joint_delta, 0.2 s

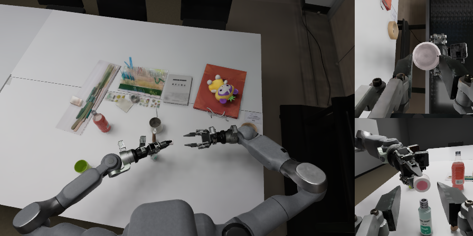R joints -149 -23 91 90 91 29 -65, 434 -104 244, 0 100 1, 100 0 0, 47. L joints 5 -27 46 -116 -149 18 3, 437 -21 224, 32 -94 -14, -2 -15 99, 30. Camera 47 -42 1238, 46 -3 -89, -9 -100 -2

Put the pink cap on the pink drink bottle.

R500496499507495501511501 L512503499498498493525489
